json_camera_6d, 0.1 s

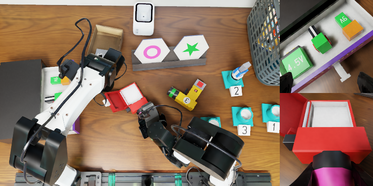R 11 76 912, -46 -55 70, 86 -49 17, 37. L -214 -11 786, -63 11 77, 47 -73 49, 72. Camera 900, 2 -33 -94
{"right": {"position": [0.011, 0.076, 0.912], "rotation": [-0.243, -0.677, -0.694, 0.856, -0.486, 0.175], "gripper": 0.037}, "left": {"position": [-0.214, -0.011, 0.786], "rotation": [-0.615, -0.672, -0.413, 0.471, -0.733, 0.491], "gripper": 0.072}}

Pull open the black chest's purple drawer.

{"right": {"position": [0.011, 0.077, 0.912], "rotation": [-0.243, -0.678, -0.694, 0.856, -0.487, 0.175], "gripper": 0.000}, "left": {"position": [-0.224, 0.000, 0.786], "rotation": [-0.461, -0.845, -0.270, 0.648, -0.529, 0.549], "gripper": 0.073}}
